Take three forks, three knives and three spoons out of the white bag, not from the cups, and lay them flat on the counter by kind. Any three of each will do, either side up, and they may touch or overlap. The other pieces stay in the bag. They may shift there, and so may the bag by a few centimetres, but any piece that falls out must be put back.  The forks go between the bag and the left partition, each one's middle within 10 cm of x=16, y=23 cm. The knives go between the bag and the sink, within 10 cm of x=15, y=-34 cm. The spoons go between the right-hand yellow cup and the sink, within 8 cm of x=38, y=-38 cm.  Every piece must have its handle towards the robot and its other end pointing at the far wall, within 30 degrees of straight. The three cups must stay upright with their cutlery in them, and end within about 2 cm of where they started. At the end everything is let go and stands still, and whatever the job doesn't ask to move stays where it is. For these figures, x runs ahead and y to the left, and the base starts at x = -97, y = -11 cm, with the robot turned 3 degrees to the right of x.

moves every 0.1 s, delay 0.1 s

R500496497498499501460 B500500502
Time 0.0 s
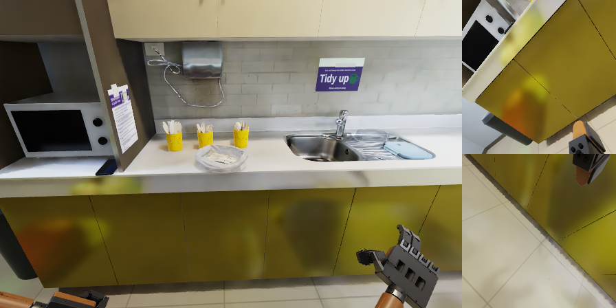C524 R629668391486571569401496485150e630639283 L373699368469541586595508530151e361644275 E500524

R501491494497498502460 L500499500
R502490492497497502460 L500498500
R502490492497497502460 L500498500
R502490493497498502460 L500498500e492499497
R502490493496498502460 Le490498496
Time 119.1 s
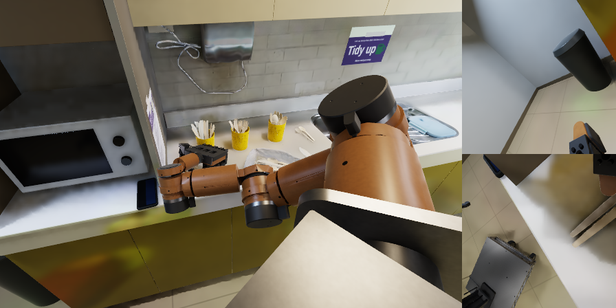C538 R465667430469594486416466458041e520617366 L318734238417541538545508589151e365636173 E455538

R500494500
R500492500
R500489500
R499489501e501496509
R499489501e501496509
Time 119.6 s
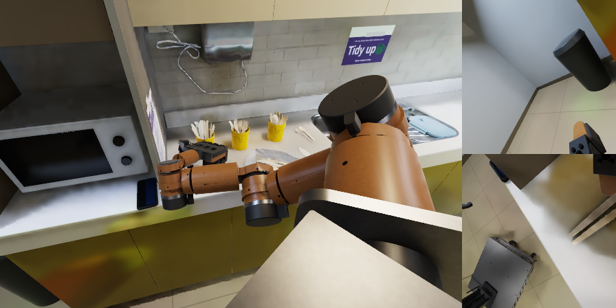C538 R465663430469594486416466458040e520617367 L318734238417541538545508589151e365636173 E455538

R500488501
R500489500
R500493500
hold
hold
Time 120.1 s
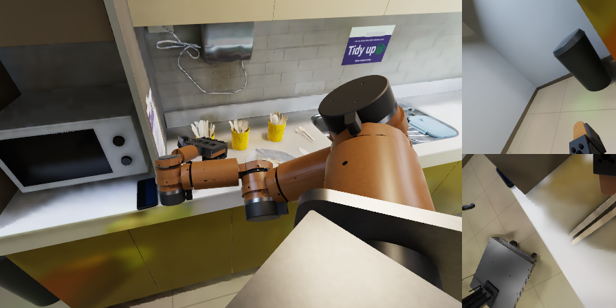C538 R465658430469594486416466458040e520616369 L318734238417541538545508589151e365636173 E455538

hold
Re502502500
R500499497500497500500e506505500
R501497493499493500500e511509500
R504495491499491499500e515512500
R507492491500491499500e518514499
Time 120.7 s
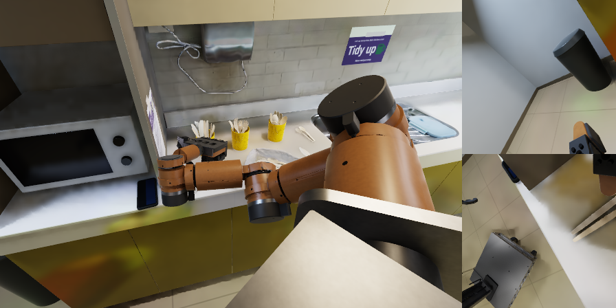C538 R465657428470594484419466452040e523618369 L318734238417541538545508589151e365636173 E455538

R510489491500490499500e521515498
R516486491500489499500e524517497
R522483492502490499500e527517497
R527481494503492499500e528516497
R531479497503493499500e528514496
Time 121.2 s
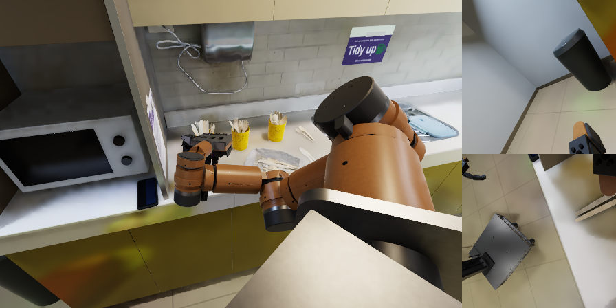C538 R474649423477595480429470436040e535626368 L318734238417541538545508589151e365636173 E455538

R535479499503494500500e528513496
R536480500503496500500e527511496
R535481501503497499500e523509496
R531484501503498500500e519507497
R524488501e514505498
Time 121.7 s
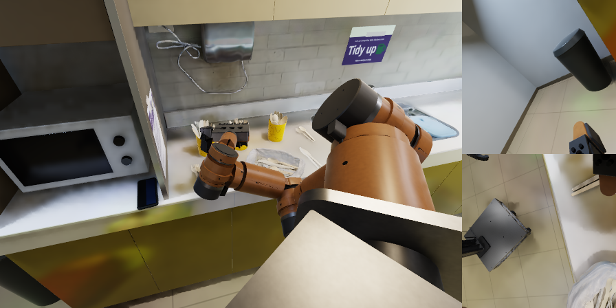C538 R492638423480597484435475428040e548632366 L318734238417541538545508589151e365636173 E455538

R515493501501500500500e507502499
R505498501e502501499
hold
hold
hold
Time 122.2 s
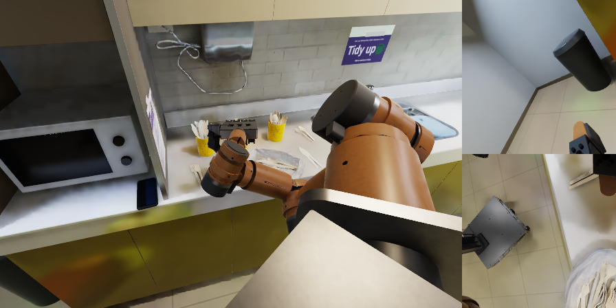C538 R497635423480597485435476428040e553633366 L318734238417541538545508589151e365636173 E455538

hold
R503501502e503500501
R510504510502501499500e512502503
R519509520504502499500e526503506
R529512529505502499500e539503509
R538513535507502498500e551500511
R545511539509501498500e561496512
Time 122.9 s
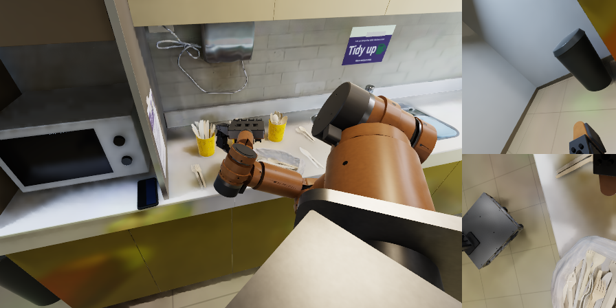C538 R506639433480598492433481428040e566633369 L318734238417541538545508589151e365636173 E455538

R549508541509499497500e569489513
R551503541509497496500e573480513
R550497538510494496500e575470513
R546492533509492495500e574460513
R540489527507489494500e568450514
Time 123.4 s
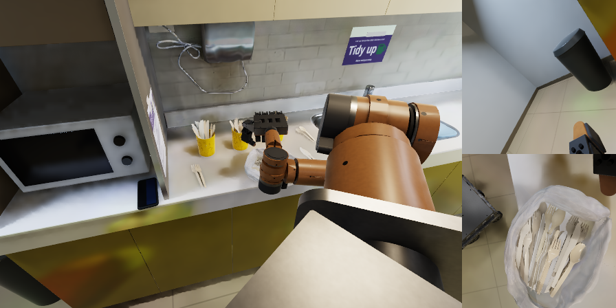C538 R530641454484598508438496422040e601623375 L318734238417541538545508589151e365636173 E455538

R530487520505487495500e561442514
R521489512502485494500e550437515
R512491504499484493500e540435515
R506495497497484493500e528436515
R500499491495485494500e519438515
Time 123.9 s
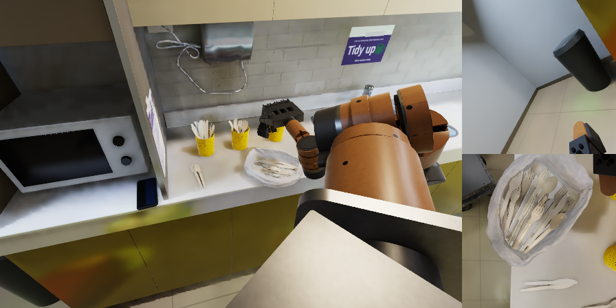C538 R541635460489599508461504408040e629593383 L318734238417541538545508589151e365636173 E455538

R498503487494486494500e510444515
R496505485493488495500e504452513
R497507485493491495500e500463511
R497506488495493496500e498473509
R499503493497496498500e498484505
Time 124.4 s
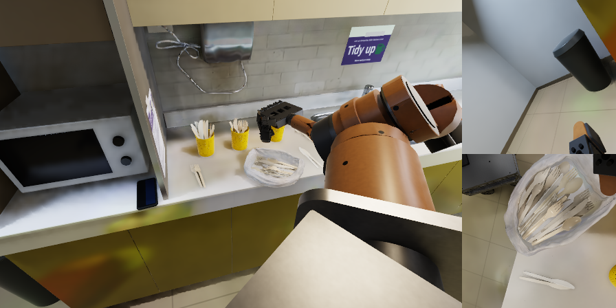C538 R539637453497600495482494402040e633568390 L318734238417541538545508589151e365636173 E455538

R500501497e499494502
hold
hold
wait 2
R501500502501501500500e500504499
R504499507504504500500e500515497
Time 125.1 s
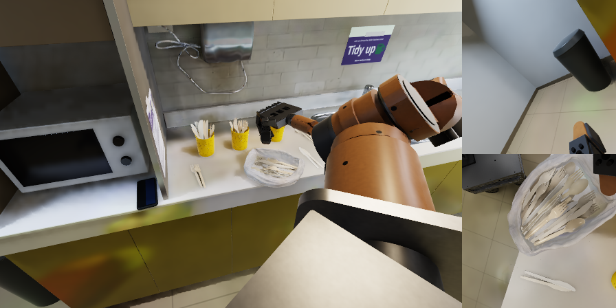C538 R539638452499600493484493401040e633566390 L318734238417541538545508589151e365636173 E455538

R508500511506509500500e499530495
R510503511506513500500e495544493
R509507507505515500500e489554492
R506512500504516499500e480560492
R501517491501516497500e471563494
